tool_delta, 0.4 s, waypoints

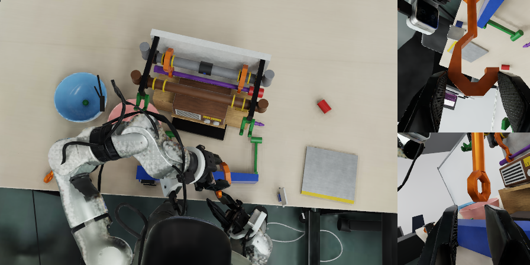R 32 860 76, -64 -45 62, 54 32 78, 25. L 45 740 113, 61 79 -4, -26 25 93, 47. Camera 940, 0 97 26, 100 0 0

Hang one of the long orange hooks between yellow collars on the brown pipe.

R500500499499500500499 L523506506492515513487
